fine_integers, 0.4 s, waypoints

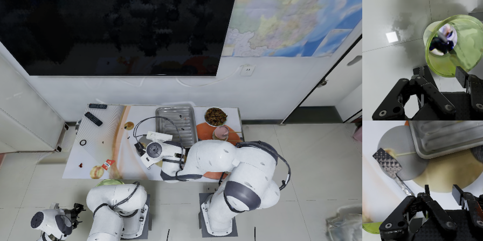R 271 84 706, 32 0 -95, -16 -98 -5, 47. L -26 568 480, 14 -14 -98, 97 -17 17, 60. Camera -164 -10 1797, 53 -3 -85, -2 -100 2
27088,8384,70612,-30624,2677,-4955,4683,-2609,56841,47994,22619,18738,294,6037

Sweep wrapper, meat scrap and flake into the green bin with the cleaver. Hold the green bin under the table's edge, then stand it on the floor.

25870,14575,66332,-29325,-4115,-6706,4682,-1783,54054,36490,22356,18170,1915,6083
